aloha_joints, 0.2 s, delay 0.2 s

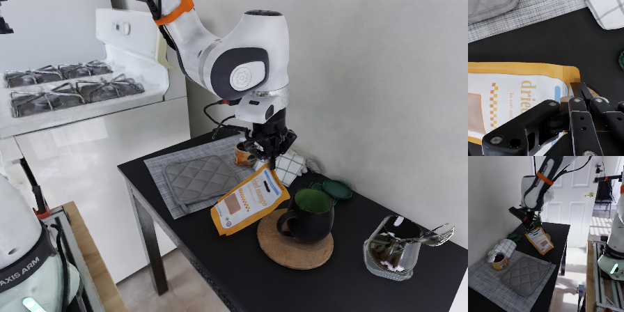R joints -8 8 1 -140 1 158 108, 530 -66 142, 18 -1 -98, 88 -46 16, 4. Camera 101 -424 508, 55 65 -53, 77 -64 1
[-0.140, 0.147, 0.014, -2.441, 0.026, 2.765, 1.887, 0.04]

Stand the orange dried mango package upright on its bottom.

[-0.132, -0.164, 0.048, -2.724, 0.036, 2.822, 1.900, 0.01]
